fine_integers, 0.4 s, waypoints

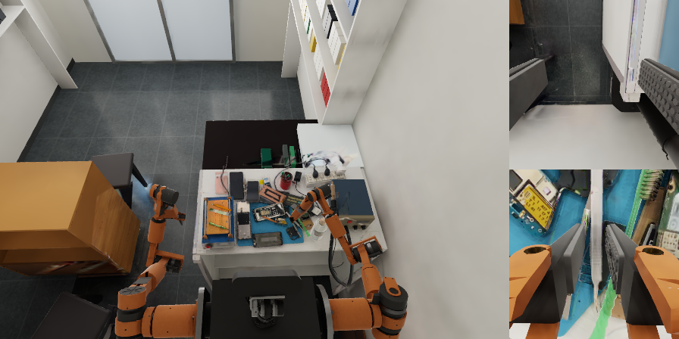R 521 -221 20, 10 10 -99, 60 -80 -2, 18. L 456 392 161, 1 0 -100, -1 -100 0, 72. Camera -88 42 1437, 55 -3 -83, -4 -100 2
52100,-22094,1961,-29146,-9718,-1945,1810,45592,39195,16090,-31396,159,-82,7226

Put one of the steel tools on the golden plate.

52148,-22031,1905,-29093,-9819,-1970,970,45606,39190,16090,-31395,162,-98,7227
